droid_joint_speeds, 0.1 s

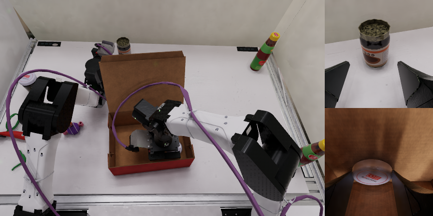R joints 50 115 79 -54 0 -45, 237 -61 15, 0 0 -100, 100 8 0, 62. L joints -13 142 82 62 3 -1, 631 160 64, 96 -26 3, -27 -96 1, 86. Camera -1 5 702, 51 -4 -86, -2 -100 4

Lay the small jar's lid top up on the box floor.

[0.01, -0.01, -0.01, -0.01, -0.02, 0.00, 0.13, 0.00, 0.00, 0.00, 0.00, 0.00, 0.00, 0.02]
